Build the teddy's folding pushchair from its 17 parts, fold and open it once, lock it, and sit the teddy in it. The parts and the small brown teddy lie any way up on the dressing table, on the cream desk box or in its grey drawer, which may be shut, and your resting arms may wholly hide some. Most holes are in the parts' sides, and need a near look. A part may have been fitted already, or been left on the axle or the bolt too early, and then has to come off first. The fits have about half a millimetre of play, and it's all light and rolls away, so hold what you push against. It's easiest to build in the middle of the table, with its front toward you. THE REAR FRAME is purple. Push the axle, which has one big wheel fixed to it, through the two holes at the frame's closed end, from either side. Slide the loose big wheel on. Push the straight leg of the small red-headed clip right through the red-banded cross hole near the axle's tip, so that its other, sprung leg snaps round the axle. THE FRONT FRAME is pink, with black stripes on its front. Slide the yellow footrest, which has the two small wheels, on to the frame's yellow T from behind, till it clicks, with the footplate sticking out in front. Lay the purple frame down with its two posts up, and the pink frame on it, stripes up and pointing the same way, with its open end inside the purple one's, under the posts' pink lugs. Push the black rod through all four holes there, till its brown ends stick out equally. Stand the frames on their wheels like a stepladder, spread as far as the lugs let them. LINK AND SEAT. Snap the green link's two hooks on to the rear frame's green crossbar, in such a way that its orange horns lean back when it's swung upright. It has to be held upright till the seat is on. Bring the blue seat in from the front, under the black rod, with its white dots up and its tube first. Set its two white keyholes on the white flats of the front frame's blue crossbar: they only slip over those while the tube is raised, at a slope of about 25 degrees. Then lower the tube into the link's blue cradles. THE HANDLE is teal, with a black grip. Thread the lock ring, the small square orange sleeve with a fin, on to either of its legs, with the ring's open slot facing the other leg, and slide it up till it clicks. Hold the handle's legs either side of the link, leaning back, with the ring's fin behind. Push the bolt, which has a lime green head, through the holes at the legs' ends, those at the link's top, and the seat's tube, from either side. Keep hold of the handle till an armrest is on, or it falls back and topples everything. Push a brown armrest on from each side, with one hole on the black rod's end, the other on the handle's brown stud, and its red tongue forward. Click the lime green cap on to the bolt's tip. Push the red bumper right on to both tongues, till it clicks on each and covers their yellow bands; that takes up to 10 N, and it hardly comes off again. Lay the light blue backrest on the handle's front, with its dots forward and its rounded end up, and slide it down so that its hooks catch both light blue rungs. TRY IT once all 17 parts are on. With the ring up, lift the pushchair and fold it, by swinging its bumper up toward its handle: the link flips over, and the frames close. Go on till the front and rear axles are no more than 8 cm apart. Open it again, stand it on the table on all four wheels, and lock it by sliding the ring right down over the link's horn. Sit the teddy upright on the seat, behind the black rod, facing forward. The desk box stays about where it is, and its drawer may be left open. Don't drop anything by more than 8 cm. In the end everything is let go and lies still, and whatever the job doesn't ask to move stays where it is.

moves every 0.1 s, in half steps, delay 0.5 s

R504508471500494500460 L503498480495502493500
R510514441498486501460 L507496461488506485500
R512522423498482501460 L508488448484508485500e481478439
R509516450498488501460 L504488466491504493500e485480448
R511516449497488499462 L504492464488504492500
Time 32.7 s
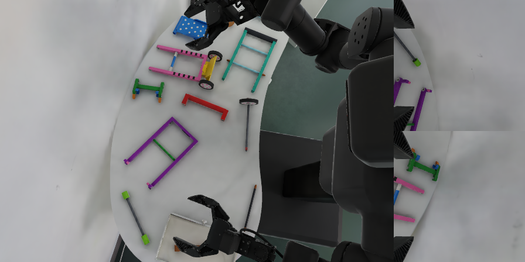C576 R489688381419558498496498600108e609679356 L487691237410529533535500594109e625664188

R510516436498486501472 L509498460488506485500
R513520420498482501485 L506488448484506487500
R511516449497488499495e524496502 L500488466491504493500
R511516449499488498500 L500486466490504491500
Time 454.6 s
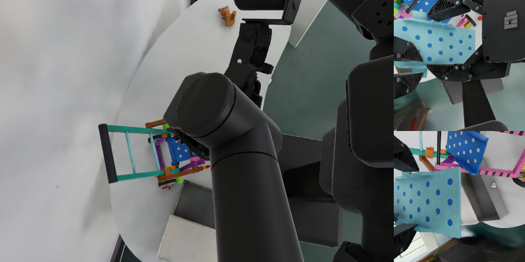C576 R522659282477558422580466451080e579637392 L527650276536593494580466451019e526558208

hold
hold
hold
hold
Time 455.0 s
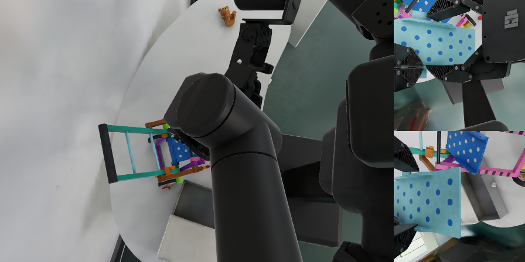C576 R522659282477558422580465451080e579637392 L527651276536593494580466451004e526558208

hold
R498500501500500500517
R498500501500500500517
R500500500500500500515
R500502500500500500507
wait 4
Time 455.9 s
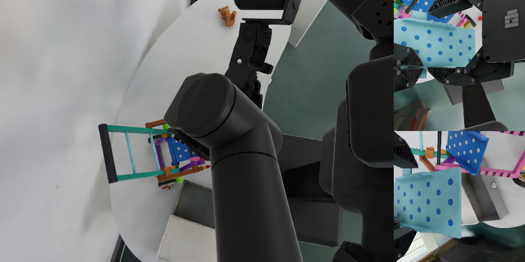C576 R522659282477558422580466451091e579637392 L527651276536593494580466451004e526558208

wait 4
R503482507
R506466515
R504446528
R503436535
R500438534
R483466530491512493460 L471502498499512509497
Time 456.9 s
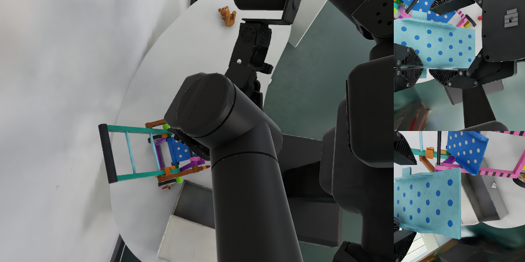C576 R522659283477558422580465451096e579636393 L527651276536593494580466451004e526558208

R471488530482522481460 L443504496497526520497
R468502534478526476460 L431504498498530524497
R467502532478524476467 L433502498498528524497
R466504534478524476480 L430502496498528524497
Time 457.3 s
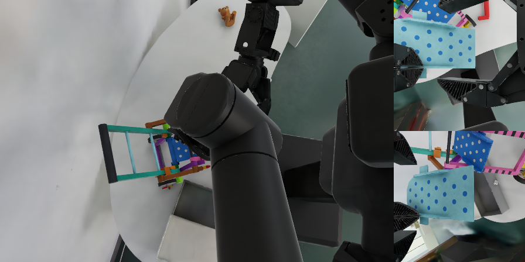C576 R524649287477558422580465451096e581630396 L527651276536593494580466451004e526558209

R462504536478524476489 L430502496497528525497e495506498
R461504538478526476500 L432504496497528525497e494508496
R457504540476526477500 L437506498498530522497
R457506544478524476500 L434506495498530522497
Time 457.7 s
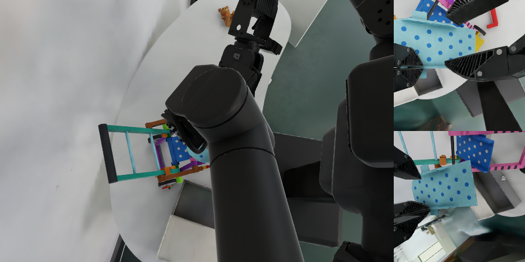C576 R519645293473551418568450446054e588627398 L516651275521597487574476438004e526557210

R455506545478524476500 L431506494498528524497
R453506546478526476500 L431504494498528524497
R453508546478526476500 L434504495498528524497
R453520546478524476500e507516497 L434504495498528524497
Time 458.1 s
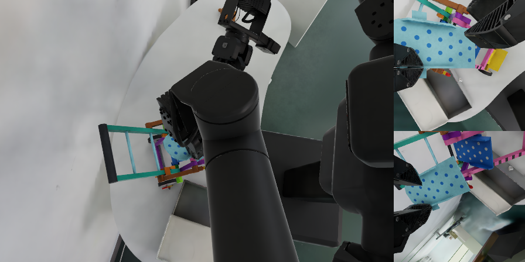C576 R511645300466542416549432446039e594626400 L501652274499599483563487423004e526558210

R453528546478524476500e505522496 L433504493497530525497
R455540540478524476500 L437512492497526520497e489514483
R458550537479524478500 L443518490499520515497e485520482
R476542522485514484500 L466520494502512506497
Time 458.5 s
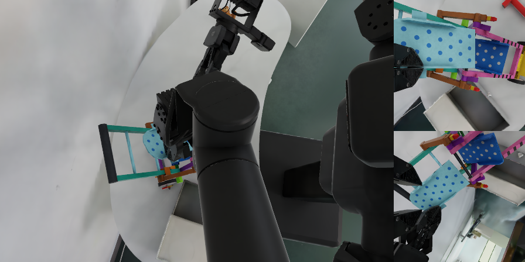C576 R502645308457534416528417452039e598625400 L487653274478596484546496411004e526558209

R485550516489510487500 L476520494501506502497
R481558518487512488500 L473522497503504501497
R480574520485516484500 L472528494504504500497
R487550511492510490500 L483518494
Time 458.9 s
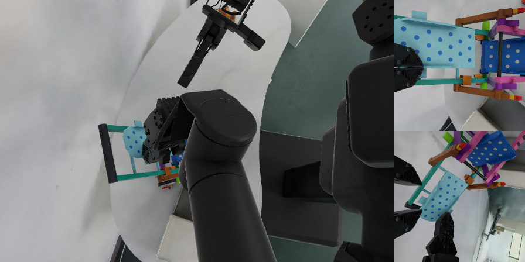C576 R493650317448529419507408462039e599629400 L473653273459591489528501404004e526559207

R490550508493508492500 L494508496
R487560511490510491500
R488580513489512487500
R492554507492508490500
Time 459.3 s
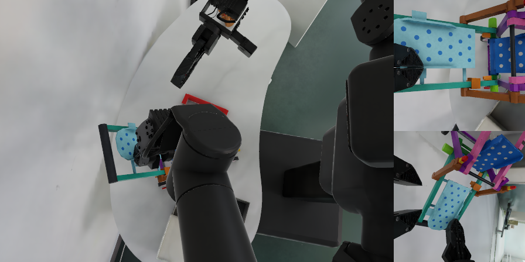C576 R488660321443526422496404471039e599633398 L467657272457590492522503403004e524561205

R490552508493508492500
R485562512490510491500
R488580513489510487500
R492554507493506492500
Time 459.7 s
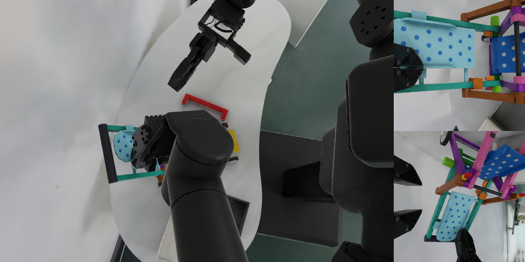C576 R485671323439525424488403478039e599638396 L466659271457590493522503402004e523562204

R492550490493508492500
R489556476492510490500
R493564471492508490500
R497540465496504495500
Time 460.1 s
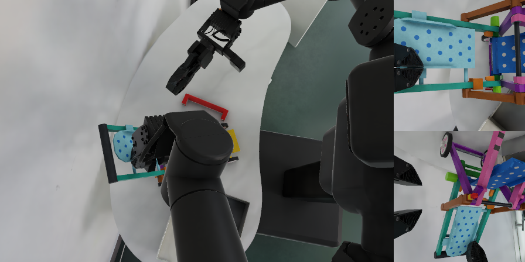C576 R483683326436524427481403485039e599644394 L466659271457590493522503402004e523562204

R500516461
R503504458
R504502464
R504504471
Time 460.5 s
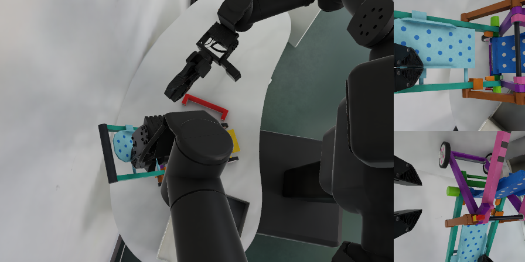C576 R481693324433524430475404491039e598650390 L466659271457590493522503402004e523562204

R502504478
R503504480
R502502482
R503502480
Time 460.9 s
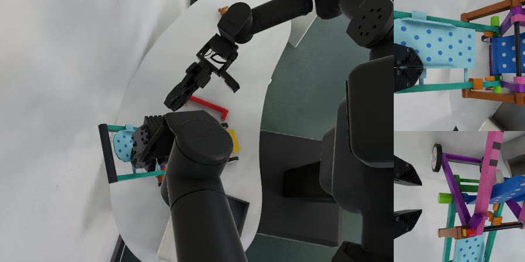C576 R480697317432524430474404493039e597654387 L466659271457590493522503402004e523562204

R503502480
R503502486
R502502493
R501502497e502508493
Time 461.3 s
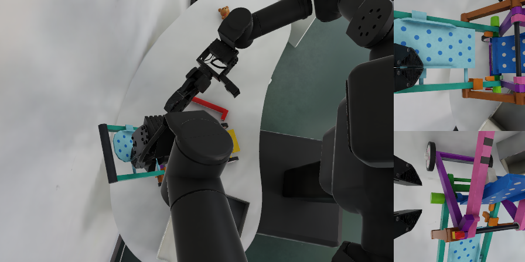C576 R480697313432524430474404493039e597656386 L466659271457590493522503402004e523562204

R501502497e502508493
hold
hold
hold
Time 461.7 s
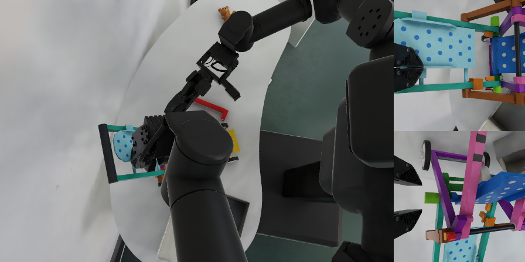C576 R480697311432524430474404493039e598656385 L466659271457590493522503402004e523562204

R503506490496500512500
R506508481492500524500
R505516473491500521500
R500514472493500515500
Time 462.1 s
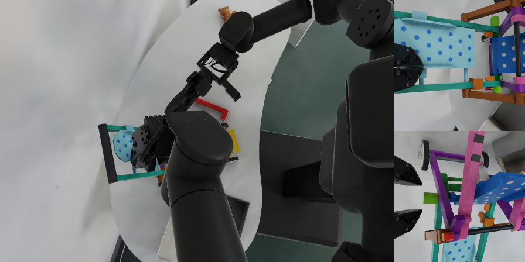C576 R481697311433524430473404493039e598658384 L466659271457590494522503402004e523562204

R495508476496500512500
R496506484498500507500
R494502489
R490500491
R489500487
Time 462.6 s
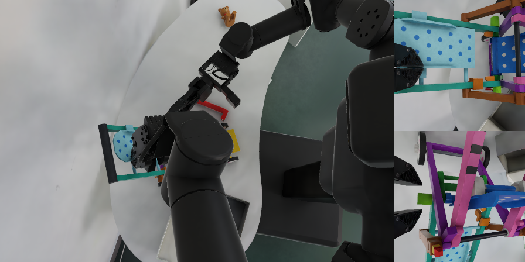C576 R481698307430511429488401497039e598661381 L466659271457590494522503402004e523562204

R489502489
R493502492
R493502494
R498500494500500500461
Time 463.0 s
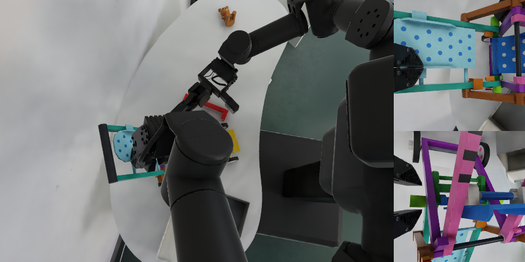C576 R480699304430507429492400498039e596664378 L466659271457590494522503402004e523562204

R499500496500500500461
R501500497500500500472
R501500497500498500481
R501500497500498500481
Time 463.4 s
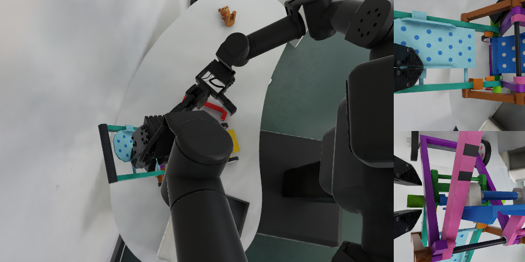C576 R478700303430507429492400498039e595665377 L466659271457590494522503402004e523562204

R501500497500500500481
hold
hold
hold
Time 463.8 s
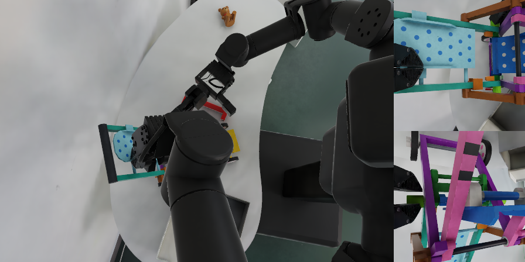C576 R477700302429507429492400498020e595665377 L466659271457590494522503402004e523562204

hold
L500506496
L501510491499500498497
L501510491
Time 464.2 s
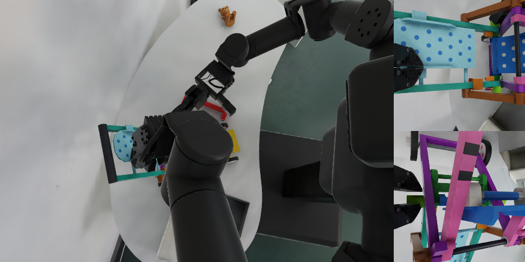C576 R477700302429507430492400498020e595665377 L466659271457590494522503402004e523563204

L500510489
L500510487499498498497
L502510489
L502506495
L503504497
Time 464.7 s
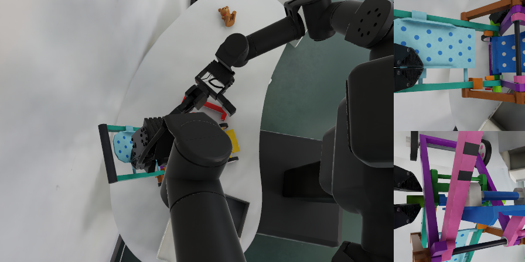C576 R477700302429507429492400498020e595665377 L466660271457590494522503402004e523563204

L504504494
L505504490
L502502493497496497497
L497500497495492498497
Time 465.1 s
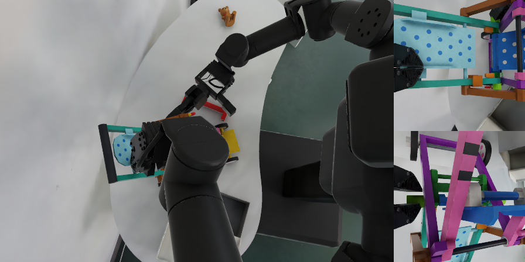C576 R477700302429507429492400498020e595665377 L465661269458590493522503403004e522563203

L498500501496494500497
L500502500
hold
hold
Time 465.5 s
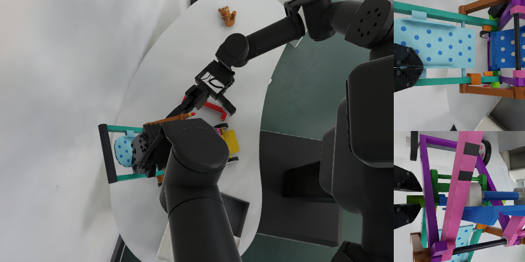C576 R478699302429507429492400498020e595665377 L466662268459591493523503403004e522564203

hold
L503506501
L505512502500502500497
L505510502
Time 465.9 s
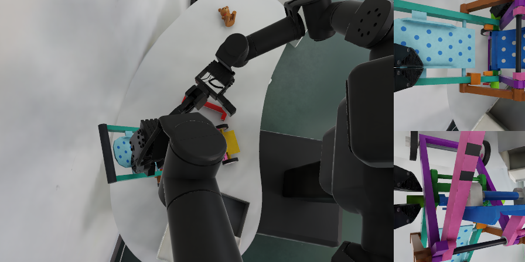C576 R478699302430507429492400498020e595665377 L466662268459591490526501403004e522563205

L509512501
L509512501
L509512501
L509510501
L509512501
L509510501
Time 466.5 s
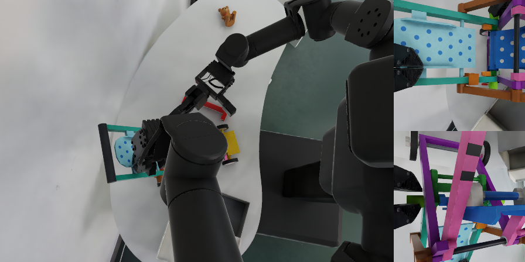C576 R478700302430507429492400498020e595665377 L466663269459591490525501403004e522564205

L504506500
hold
hold
hold
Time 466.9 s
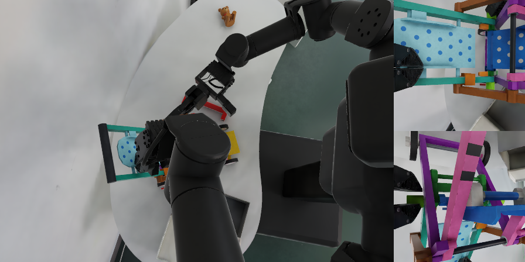C576 R478700302430507429492400498020e595665377 L468665269459591490525501403004e521564206

hold
R500500500500500500517 L502500499500500500517
R500500500500500500517 L502500499500500500517
R500500500500500500515 L502500499500500500514
R498498501500500500506 L500500500500500500506
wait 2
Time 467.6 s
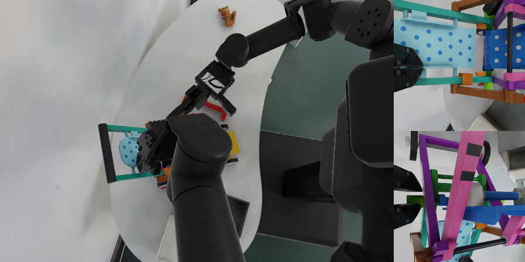C576 R478700302430507429492400498020e595665377 L468666269459591490525501403005e521564206

hold
hold
hold
hold
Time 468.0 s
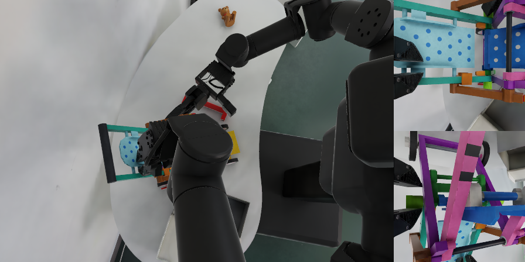C576 R478700302430507429492400498035e595665377 L468666269459591490525500403019e521564206

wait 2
R511500511 L505486502
R521498522 L512474504
R538498539 L520450507
R548496548 L529436508
R534500534 L518452508
R519506516511494511500 L506482504
R513508506517486523500
R511514513523484526500
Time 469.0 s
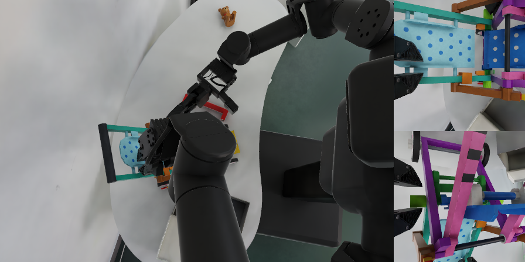C576 R480699305430507429492400499035e597664379 L470663269460591489525500403020e522563205

R509514514523486528500
R509512514523486528500
R509514514523486528500
R508512514523484528500
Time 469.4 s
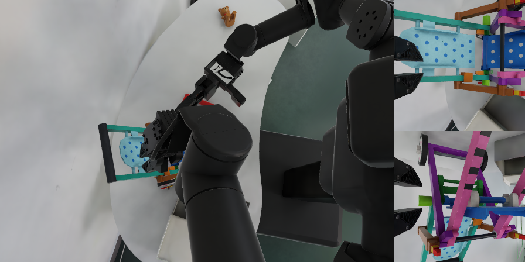C576 R486699310432506427498400494035e600660383 L473656270459591490525501403020e525560204

R509514514523484528500
R509512514523484528500
R511514513521484526500
R511514513521484526500
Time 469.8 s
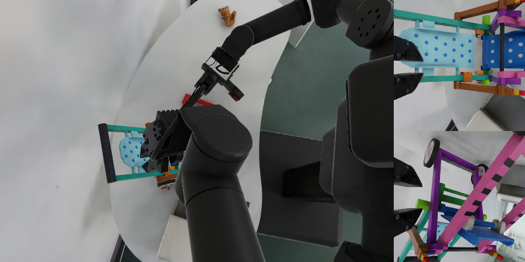C576 R489702312439505421520404479035e597659384 L473656270459591490525501403020e525560204

R511514511521482528500
R511512511521480528500
R509514512521480526500
R510512509519480527500
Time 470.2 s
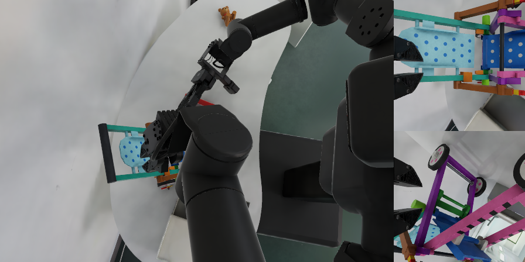C576 R491704315448507415541415468035e594657384 L473656270459591490525501403020e525560204

R510512509519480527500
R511514511518478525500
R511514511516476526500
R511514511516476526500
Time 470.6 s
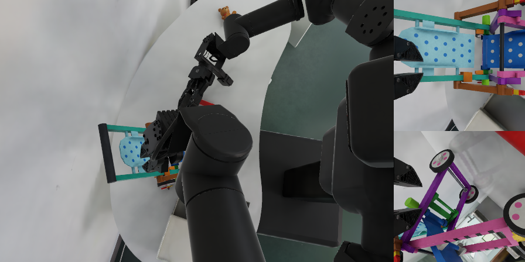C576 R493707317458511410562431463035e591656384 L473656270459591490525500403020e525560204

R510514509518478525500
R511514511518476525500
R511512511516474526500
R508514510516476524500
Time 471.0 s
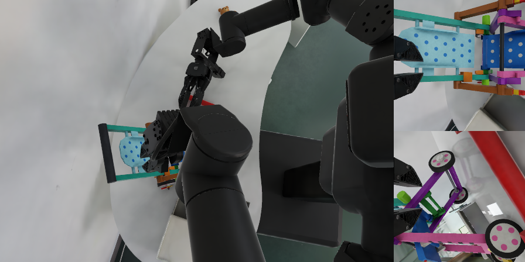C576 R495709319470516406579449466035e588656384 L473656270459591490525500403020e525560204

R510514509517476523500
R512514510517474523500
R511512511518474525500
R509514512517474523500
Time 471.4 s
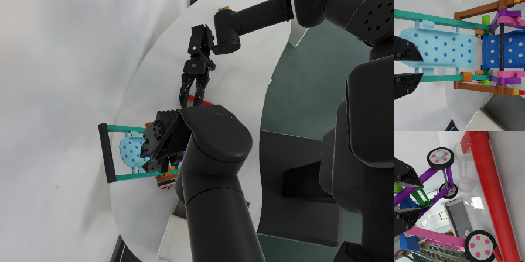C576 R498712322483523404592469476035e583657382 L473656270459591490525500403020e525560204

R511512511517474521500
R510512509519474521500e470482499
R510512509520472520500e468476501
R510514515522470519500
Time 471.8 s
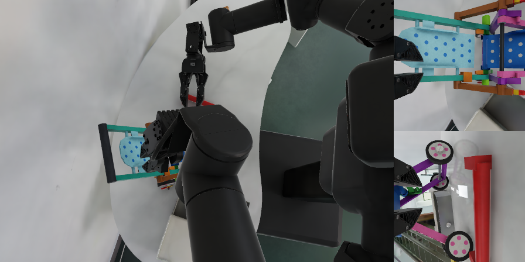C576 R500715324495533406599488491035e578656380 L473656270459591490525500403020e525560204

R510514515522470518500
R508512510521472516500
R508510510523472515500
R510510509523470515500e473466508
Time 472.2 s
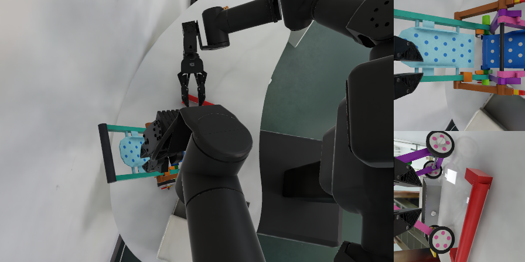C576 R502717325506544411599504509035e573655378 L473656270459591490525500403020e525560204

R509508507523468515500e471462509
R512510515526468514500
R509508514524470512500
R509508512524470512500
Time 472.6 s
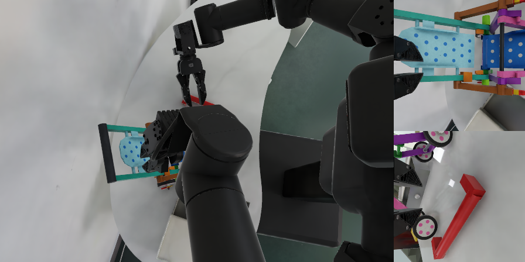C576 R504720329517559421594513530035e568651378 L473656270459591490525500403020e525560204

R510508509524470512500e477462507
R508506505524470512500e475456507
R511508517526468512500
R509508514526470512500
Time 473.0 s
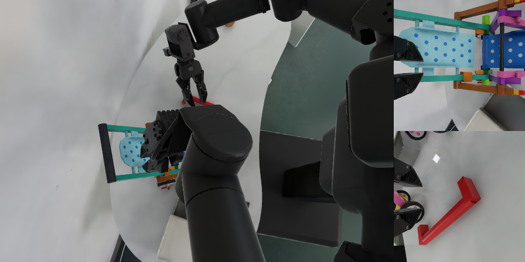C576 R506722330526573437584515552035e563645379 L473656270459591490525500403020e525560204

R511508511523470510500
R510506509523468510500e459422498
R508508514526468512500e442386488
R508504522530466512500
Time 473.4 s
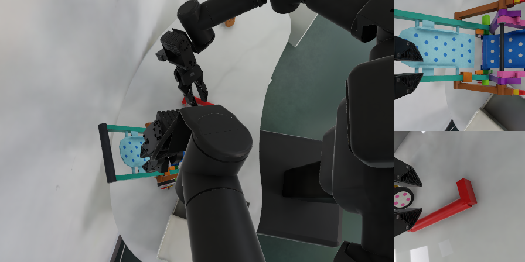C576 R508724332530585456570511570035e559639380 L473656270459591490525500403020e525560204

R510504526530468512500
R506502521520480507500
R505496519509492501500
R504502509
